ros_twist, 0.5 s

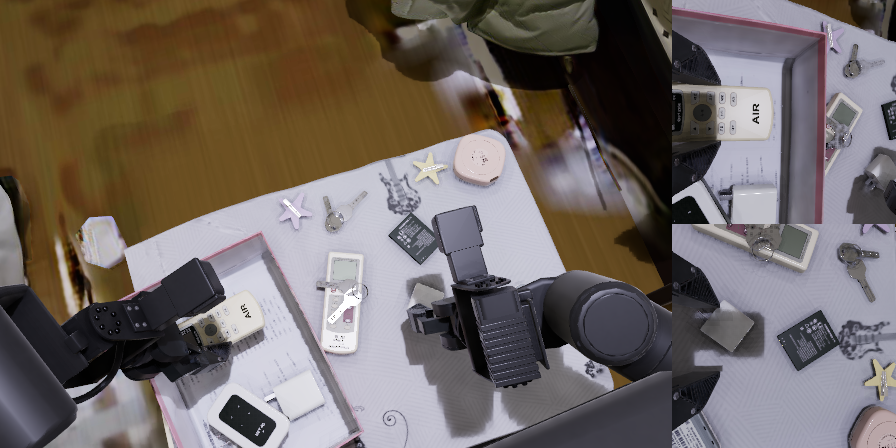R 263 -132 51, 28 0 -96, -3 -100 0, 59. L 316 172 91, 9 -40 -91, -97 -23 0, 52. Camera 159 55 905, 29 -9 -95, -29 -96 0

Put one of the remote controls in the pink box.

right_twist: {linear: {x: 0.019, y: 0.042, z: -0.001}, angular: {x: -0.03, y: 0.02, z: 0.55}}
right_gripper: {position: 0.054}
left_twist: {linear: {x: 0.004, y: -0.001, z: -0.106}, angular: {x: -0.01, y: -0.02, z: -0.06}}
left_gripper: {position: 0.038}
